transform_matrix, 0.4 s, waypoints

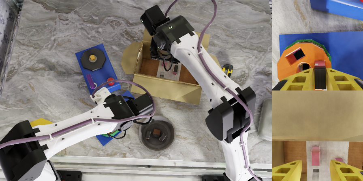R 415 -72 159, 28 -6 -96, -18 -98 1, 34. L 219 107 88, 32 27 -91, 64 -77 0, 13. Camera -3 -5 935, 35 3 -94, 4 -100 -2
right matrix: 0.942 -0.184 0.281 0.415 -0.174 -0.983 -0.061 -0.072 0.287 0.008 -0.958 0.159; gripper: 0.034
left matrix: 0.695 0.643 0.323 0.219 0.582 -0.766 0.272 0.107 0.422 -0.001 -0.906 0.088; gripper: 0.013

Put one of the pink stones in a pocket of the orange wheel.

left matrix: 0.691 0.649 0.317 0.218 0.591 -0.760 0.270 0.108 0.416 0.000 -0.909 0.071; gripper: 0.000
